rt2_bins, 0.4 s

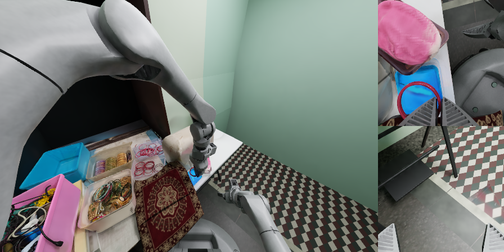R 430 -236 -200, 48 -2 -88, 0 -100 2, 119. L 408 -11 79, 5 3 -100, -83 -56 -6, 5. Base. Camera 48 26 651, 84 2 -55, 1 -100 -2

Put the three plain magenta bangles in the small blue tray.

0 128 128 128 128 128 128 2 132 130 111 129 128 133 251 128 128 128
